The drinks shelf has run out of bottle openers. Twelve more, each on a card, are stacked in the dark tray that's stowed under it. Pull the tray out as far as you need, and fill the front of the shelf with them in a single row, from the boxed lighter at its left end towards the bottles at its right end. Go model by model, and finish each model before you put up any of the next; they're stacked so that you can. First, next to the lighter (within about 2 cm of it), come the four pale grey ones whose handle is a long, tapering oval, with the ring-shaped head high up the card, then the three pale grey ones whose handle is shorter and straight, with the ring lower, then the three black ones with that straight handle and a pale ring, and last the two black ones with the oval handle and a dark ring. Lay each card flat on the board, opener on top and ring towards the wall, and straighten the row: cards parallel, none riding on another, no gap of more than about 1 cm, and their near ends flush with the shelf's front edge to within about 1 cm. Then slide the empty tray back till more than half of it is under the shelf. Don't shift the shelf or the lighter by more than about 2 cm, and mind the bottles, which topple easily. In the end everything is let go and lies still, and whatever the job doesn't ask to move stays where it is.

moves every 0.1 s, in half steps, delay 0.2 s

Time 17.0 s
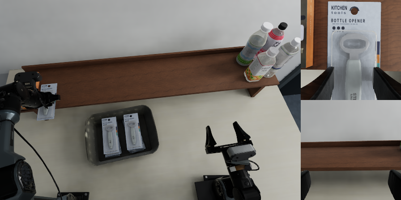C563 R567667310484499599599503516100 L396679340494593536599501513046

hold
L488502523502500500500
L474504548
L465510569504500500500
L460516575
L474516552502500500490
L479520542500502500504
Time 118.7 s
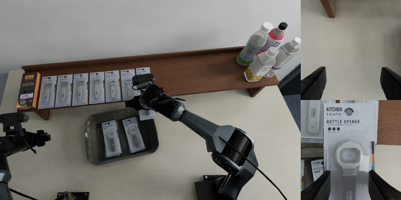C563 R499681341493592538599501516047 L396679303495590543599500512067

R534500575502500502490
R533500573
R531500569502500502490
R526498558
R520498548500500502490
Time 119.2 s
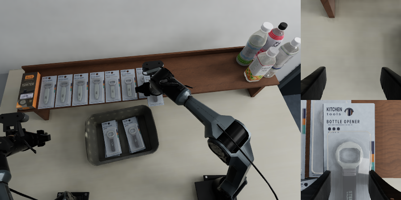C563 R508682357494592538599501513047 L396679303495590543599500512067

R515498537
R512500529
R505498514
R503498512500500502490
R501496510
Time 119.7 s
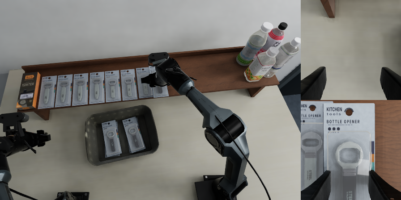C563 R513683366495592538599500512047 L396679303495590543599500512067

R503496512
R505496514
R503496514
R503496512
R499498508
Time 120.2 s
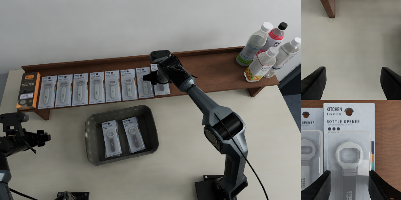C563 R515683370496592538599500511047 L396679303495590543599500512067

R496496502
R494496500
R494496498
R492496497
R492496497
R494496500
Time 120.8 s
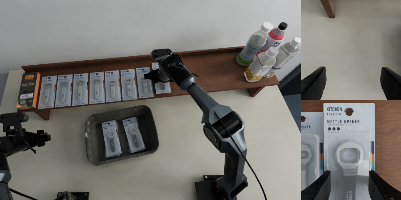C563 R516683371496592538599500511047 L396679303495590543599500512067

R496496500
R498496500
hold
hold
R498518500
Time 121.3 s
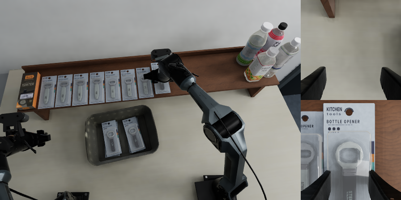C563 R515683371494593538599501512047 L396679303495590543599500512067

R496538498500500498490
R496548498498500496490
R498548498
R500532502
R498520500
R500512500
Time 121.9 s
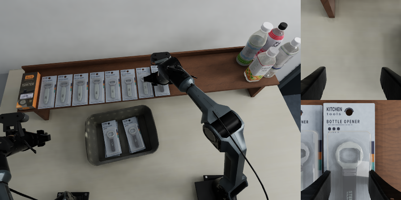C563 R515688371495593537599501512047 L396679303495590543599500512067

R500510500
R500510500
R500510500
R500508498
R500508498
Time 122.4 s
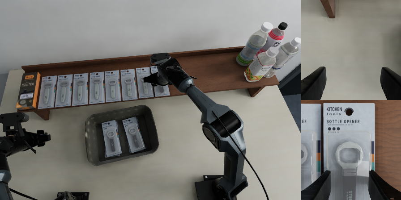C563 R515689371495593537599501512047 L396679303495590543599500512067

R500506500498500500514
R500504500498500500512
R500470498502500502507
R498436494504500504500
R486426471506498504509
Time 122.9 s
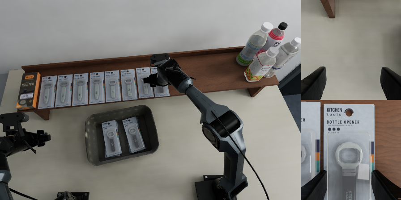C563 R515690371496593537599500512057 L396679303495590543599500512067

R474426446508494507509
R472442444506494506505
R471470436502494504500
R469490429500494502500
R470498423500494502500
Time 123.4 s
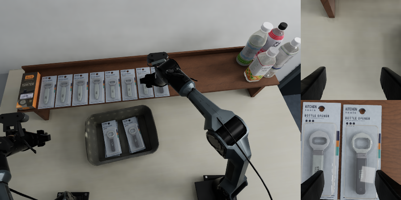C563 R510680364492591540599502515066 L396679303495590543599500512067

R466502423502492504500
R464504423504492504500
R464506425504494504500
R465512427502494504500
R465518429502494504500
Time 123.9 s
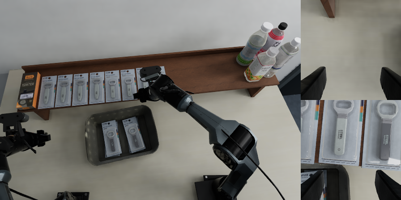C563 R503682348489592539598503520066 L396679303495590543599500512067

R467520431502494506500
R467522431502494506500
R467524431502494504500
R465524431502494504500
R467526431502494504500
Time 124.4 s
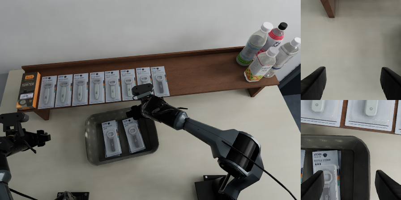C563 R496689333486591538597504525066 L396679303495590543599500512067

R471522438502494504500
R476518448502496504500
R479512458
R486506473502498504500
R490504477
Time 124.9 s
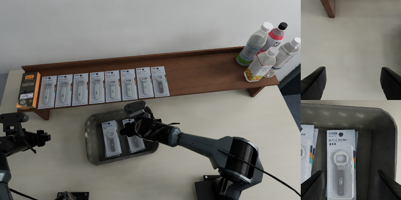C563 R489695319483591538595505530066 L396679303495590543599500512067

R491506481
R493506481
R493504483500498500500
R495506486
R497508486
